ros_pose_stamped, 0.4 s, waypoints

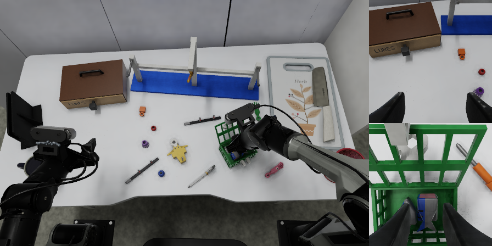R 274 -147 74, 27 12 -95, 43 -90 1, 31. L 223 291 222, 74 -8 -66, -11 -99 0, 61. Camera 3 -5 844, 40 4 -92, 0 -100 -4
right_pose: {position: {x: 0.2744, y: -0.1475, z: 0.0737}, orientation: {x: -0.965, y: -0.216, z: -0.148, w: 0.029}}
right_gripper: {position: 0.0310}
left_pose: {position: {x: 0.2230, y: 0.2908, z: 0.2216}, orientation: {x: 0.911, y: -0.048, z: 0.410, w: 0.023}}
left_gripper: {position: 0.0609}

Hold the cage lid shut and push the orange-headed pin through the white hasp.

right_pose: {position: {x: 0.2729, y: -0.1468, z: 0.0794}, orientation: {x: -0.965, y: -0.215, z: -0.146, w: 0.033}}
right_gripper: {position: 0.0306}
left_pose: {position: {x: 0.2227, y: 0.2909, z: 0.2214}, orientation: {x: 0.911, y: -0.048, z: 0.409, w: 0.023}}
left_gripper: {position: 0.0599}
